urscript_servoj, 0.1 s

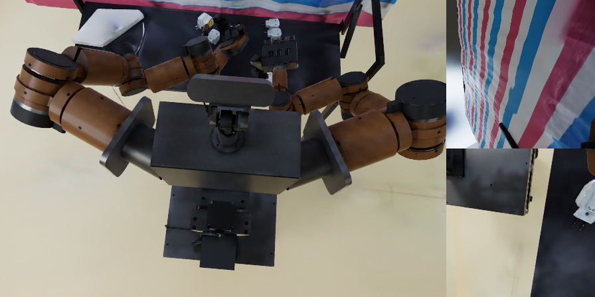R joints 144 -94 -3 87 -15 -114 -90, 380 -152 98, -19 -6 -98, -80 59 12, 69, tips -95 -70 152, -116 -141 156, -93 -160 152, -37 -90 43, -19 -109 36. L joints -126 -103 -53 66 33 -57 -101, 548 106 152, 63 65 42, 73 -68 -5, 32, tips -95 76 147, -102 122 148, -66 124 145, -36 90 44, -19 110 34. Camera -296 -2 1281, 27 1 -96, 8 -100 1
servoj([2.5062, -1.6441, -0.0446, 1.5169, -0.2654, -1.9834, -1.5726]) # right
rq_move(138) # right
set_thumb([-0.095, -0.070, 0.152]) # right
set_index([-0.116, -0.141, 0.156]) # right
set_middle([-0.093, -0.160, 0.152]) # right
set_ring([-0.037, -0.090, 0.043]) # right
set_little([-0.019, -0.109, 0.036]) # right
servoj([-2.2001, -1.7986, -0.9176, 1.1534, 0.5795, -0.9873, -1.7588]) # left
rq_move(200) # left
set_thumb([-0.095, 0.076, 0.147]) # left
set_index([-0.102, 0.122, 0.148]) # left
set_middle([-0.066, 0.124, 0.145]) # left
set_ring([-0.036, 0.090, 0.044]) # left
set_little([-0.019, 0.110, 0.034]) # left

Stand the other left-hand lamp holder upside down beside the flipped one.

servoj([2.5000, -1.6379, -0.0171, 1.5292, -0.2659, -1.9795, -1.5492]) # right
rq_move(139) # right
set_thumb([-0.094, -0.070, 0.152]) # right
set_little([-0.019, -0.109, 0.035]) # right
servoj([-2.2074, -1.8205, -0.8607, 1.1081, 0.6435, -1.0137, -1.7144]) # left
rq_move(202) # left
set_thumb([-0.096, 0.076, 0.147]) # left
set_middle([-0.066, 0.125, 0.145]) # left
set_ring([-0.037, 0.090, 0.043]) # left
